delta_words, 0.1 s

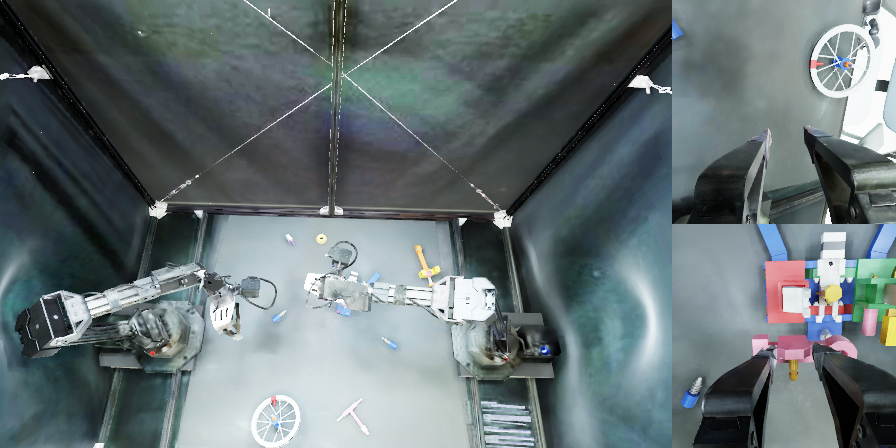R 22 1159 328, 6 96 27, 96 2 -28, 25. L -232 1118 202, 36 79 -49, 19 -58 -79, 26. Camera 1269, 2 90 43, 100 -3 0

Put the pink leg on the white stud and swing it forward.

R right 2 down 18 near 1 tipnear 1 cw 1 tipright 1 close 25 L right 0
